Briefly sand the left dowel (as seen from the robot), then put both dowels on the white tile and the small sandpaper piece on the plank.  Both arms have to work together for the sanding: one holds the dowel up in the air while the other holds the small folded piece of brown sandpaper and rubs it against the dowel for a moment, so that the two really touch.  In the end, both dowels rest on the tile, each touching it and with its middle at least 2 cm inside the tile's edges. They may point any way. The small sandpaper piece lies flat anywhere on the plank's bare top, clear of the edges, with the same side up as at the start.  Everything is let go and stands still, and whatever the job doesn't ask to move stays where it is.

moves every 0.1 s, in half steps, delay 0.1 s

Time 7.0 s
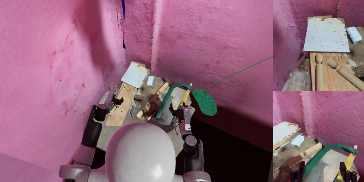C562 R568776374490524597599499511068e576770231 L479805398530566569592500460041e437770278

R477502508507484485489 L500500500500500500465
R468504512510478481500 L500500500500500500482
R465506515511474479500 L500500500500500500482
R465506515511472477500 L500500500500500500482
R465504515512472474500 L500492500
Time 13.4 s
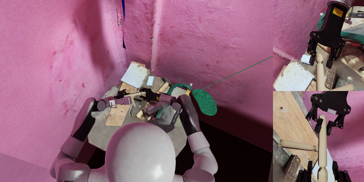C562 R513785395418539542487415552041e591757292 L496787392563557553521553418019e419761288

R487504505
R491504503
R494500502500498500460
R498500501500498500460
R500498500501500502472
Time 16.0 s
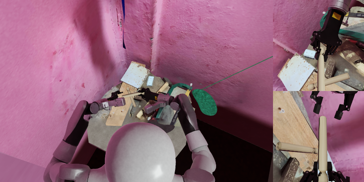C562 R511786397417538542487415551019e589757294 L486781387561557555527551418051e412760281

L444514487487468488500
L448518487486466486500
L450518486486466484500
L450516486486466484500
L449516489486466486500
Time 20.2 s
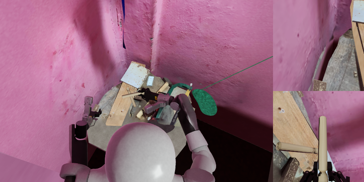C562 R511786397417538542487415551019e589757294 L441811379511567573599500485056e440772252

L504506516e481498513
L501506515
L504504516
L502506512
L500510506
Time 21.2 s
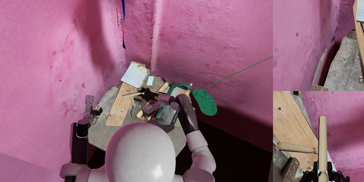C562 R511786397417538542487415551019e589757294 L441815383511566574599499486056e437772255

L499518498
L500500500500500500500
L500500500
L500500500
hold
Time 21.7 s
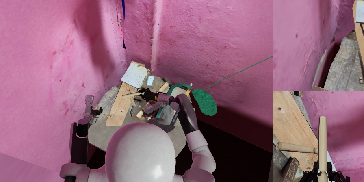C562 R511786397417538542487415551019e589757294 L441815383511565575599499486056e436772255

hold
hold
L500500500500500500460
L500500500502500499460
L500500500500500500460
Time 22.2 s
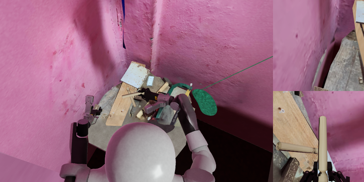C562 R511786397417538542487415551019e589757294 L441815383511565575599499486039e436772256

L500502500500500500469
L500500500500500500470
L500500500500500500470
L500488500
L500474500
L503448503503504501490
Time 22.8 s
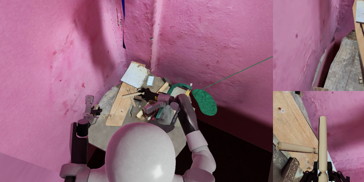C562 R511786397417538542487415551019e589757294 L441814383511566574599499486031e436772256

L508430504504506500490
L525424505508516504490
L543428507511526507490
L555436505512534508490
L562438505512538510490
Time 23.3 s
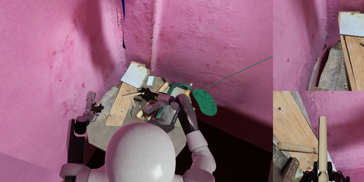C562 R511786397417538542487415551019e589757294 L448800383520563575596503472031e430770257

L562438507512538510490
L564438506512538510490
L563438504512540510490
L563438504514540510490
L565442508514536508490
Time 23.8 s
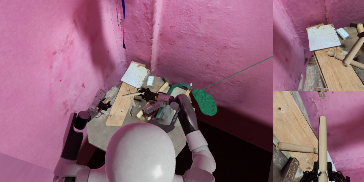C562 R511786397417538542487415551019e589757294 L464786384540559570581514442031e417766264

L572448510512532508490
L572466516508520505490
L573482518505510502490
L569490515500506500490
L563494515
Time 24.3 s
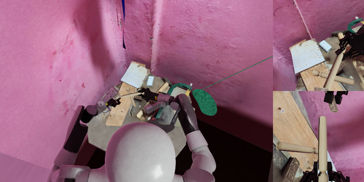C562 R511786397417538542487415551019e589757294 L481778386550557565568521429031e416764275

L554498518
L547500512
L538498511
L526498507
L522502507
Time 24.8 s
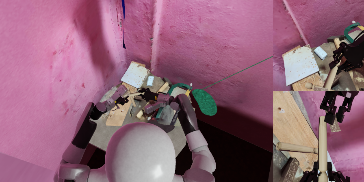C562 R511786397417538542487415551019e589757294 L492778389551557565567521429031e422765282

L517506506
L517506506
L515502505
L517502505
L515502505
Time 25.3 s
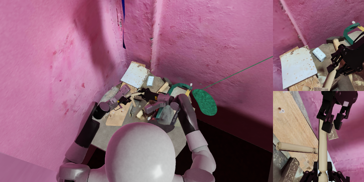C562 R511786397417538542487415551019e589757294 L495780391551557564567521429031e425766283

L513504506
L508500505
L505498502
L503496501
L503498501
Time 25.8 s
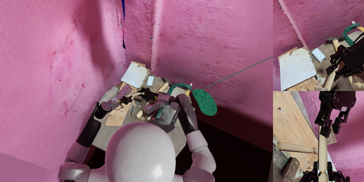C562 R511786397417538542487415551019e589757294 L497781391551557564567521429031e427766284

L503498501
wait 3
L512502504
L525508510
L511508507
L487506500
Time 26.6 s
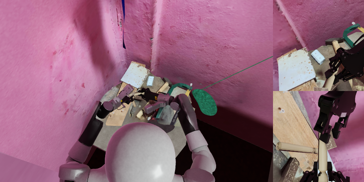C562 R511786397417538542487415551019e589757294 L500782393551557565567521429031e428766285

L473506497
L471508496
L494508502
L513508506
L526506507
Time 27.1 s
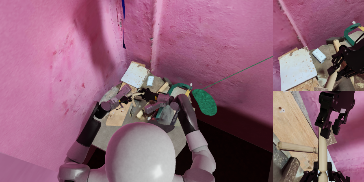C562 R511787397418539542487415552019e589757294 L497782393552556565567521429031e427766284

R497496499 L527506505
R497496499 L506506500
R499496498 L483506494
L469506490
L465510492
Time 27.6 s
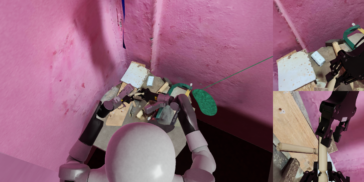C562 R510786396417538541487415551019e589757294 L499782394552556565566521428031e429766285

L489512500
L511514507
L520512508
R496498500 L518510504
R493496498 L515510501
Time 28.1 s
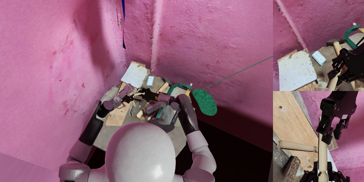C562 R512787397418539542486416552019e589757294 L500782395552556565567522429031e429766285

R494496500 L509508497
R496496500 L498508494
L488508492
L483508489
L481510490
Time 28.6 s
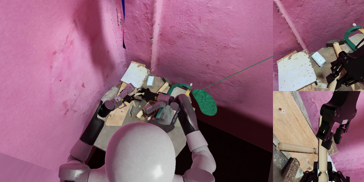C562 R510786396417538541487415551019e589757294 L501782395552556565567522429031e430766286

R505502502 L487512494
R505502502 L490512497
R505502502 L494514500
R505502502 L494514502
R503502503 L494514502
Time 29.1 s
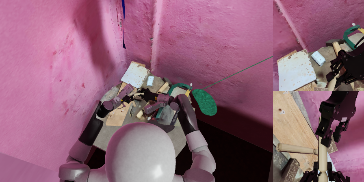C562 R510786396417538541487415551019e589757294 L500782394552555565566522428031e429766285

R503500501 L500500500500500500490
L500500500
hold
hold
L497504499
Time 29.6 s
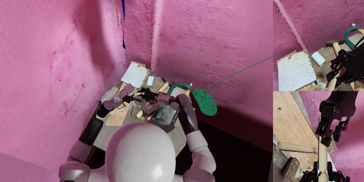C562 R511786396418538542487415551019e589757294 L500782394552555565566522428031e429766285

L497504499
L497504499
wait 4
R498502505497504499490 L495500498
R497502510494510500490 L492496496
R491500516486520503490 L487490494
R489502521481526505490 L482482492
R485506523478528504490 L479488489499496496490
R486508525476530505490 L476498488496492495490
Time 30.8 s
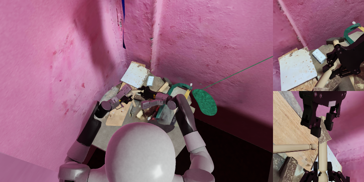C562 R510786401425542551497421562019e586759293 L496781393551556565567521429031e427766284

R483506523476530505490 L474526482489484493490
R483506523476528505490 L472544481484478491490
R487504511486516503490 L486532486488486492490
R488502515488516502490 L486532486488484492490
R493506522481524501490 L475544486485478488490
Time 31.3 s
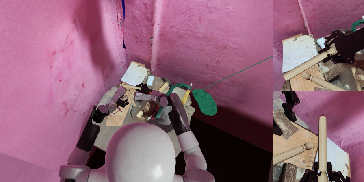C562 R508787407436549559516434573019e579760295 L489789389545561566577511437031e429769276

R487502516485518501490 L486538484488484490490
R488500519486518503490 L490538489491488493490
R492506524480526503490 L491544493492488495490
R484504527479530506490 L494546496494492496490
R482504526479530508490 L502534499
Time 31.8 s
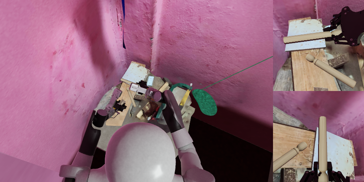C562 R507789413449558563535447577019e571760298 L485801386540565565585501447031e435771270

R484510521483530511490 L503518501
R484510519484530514490e468492512 L503508503
R484516514483532517490e470492511 L504498505502500499514
R487516516484530514490 L503498503502500499514
R481516513485530516490 L503498501499500498512
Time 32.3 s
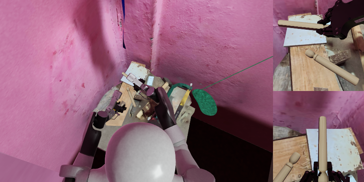C562 R504792419462563567564466569019e560757302 L485805386539565565585501448040e435772269

R481516513484530519490 L504498500
R480516514484530519490e462484512 L504488500
R482516515484532519490e465480515 L504478500
R487514516485530516490 L499454496502500499527
R481514513485530518490 L492434496504498499527
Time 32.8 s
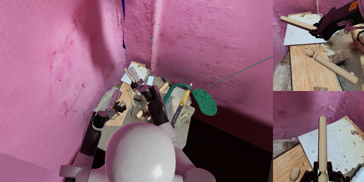C562 R502795423470566569584485552019e551754304 L485804385539566564585499448047e435772268

R486516514488526513490 L473436484506494498518
R491518510490518508490 L460446472506492498500
R495512508493512505490 L464466473504494499500
R496512506496506501490 L471472479504496499500
R497512503 L473476478504496499500
